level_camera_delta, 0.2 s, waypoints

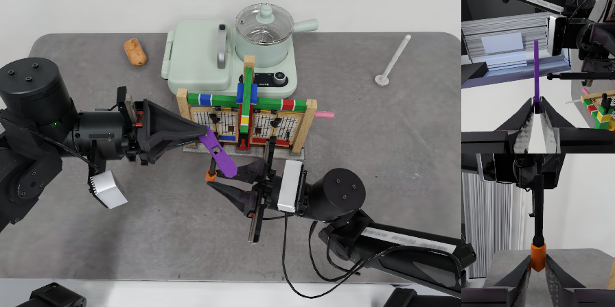R -26 459 210, -97 -13 19, 20 -7 98, 16. L -45 341 224, 99 10 7, -11 99 10, 4. Camera 702, 0 87 49, 100 0 0

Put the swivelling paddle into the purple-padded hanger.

R500500500500500500484 L499502502501503500496
